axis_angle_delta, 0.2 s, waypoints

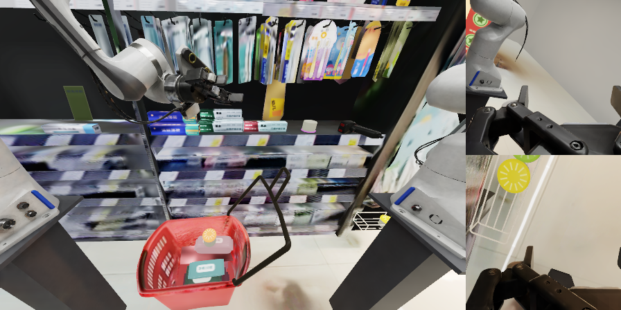R 206 -973 -289, -9 3 -99, -91 -41 7, 87. L 101 -16 233, -53 -85 5, -73 48 49, 88. Camera -306 2 268, 88 -3 -48, -2 -100 1

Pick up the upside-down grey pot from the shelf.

right position: -2.8 6.1 10.0; rotation: -0.23 0.19 0.95 17.5; gripper: 8.7
left position: 0.0 0.0 0.1; rotation: -0.15 0.91 0.38 0.4
